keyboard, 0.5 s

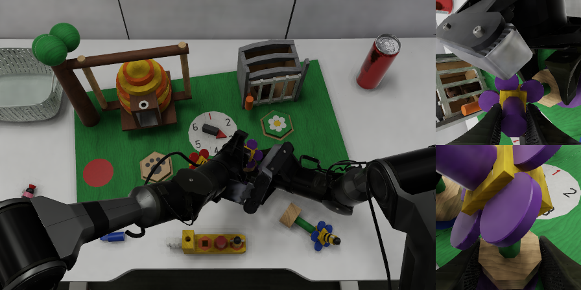R 61 861 343, -78 44 45, 51 2 86, 44. L 47 771 322, 41 70 58, -34 71 -62, 17. Camera 889, 0 91 41, 100 0 0

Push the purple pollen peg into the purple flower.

R> a1 f1 x44 L> a2 r3 s1 x17
